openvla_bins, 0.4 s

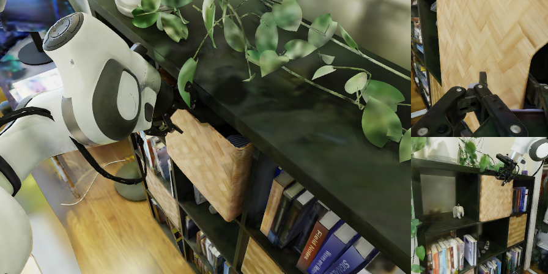R -45 -37 699, 42 31 86, 66 -75 -6, 47. Camera 906, 0 -66 -75

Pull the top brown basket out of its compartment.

115 134 119 106 109 146 134
